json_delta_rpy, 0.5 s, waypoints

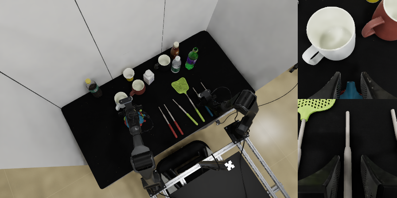R 292 -240 13, 68 0 -74, 0 -100 1, 26. L 435 216 119, 51 -8 -85, -16 -99 0, 25. Camera 85 254 1362, 26 -13 -96, -49 -87 -1

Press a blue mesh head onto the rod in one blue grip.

{"right": {"position": {"x": 4.2, "y": 2.9, "z": -3.0}, "rotation": {"roll": 0.4, "pitch": -0.2, "yaw": 0.1}, "grip": 0.22}, "left": {"position": {"x": -1.8, "y": 0.3, "z": -6.2}, "rotation": {"roll": 0.0, "pitch": 0.7, "yaw": -0.6}, "grip": 0.20}}
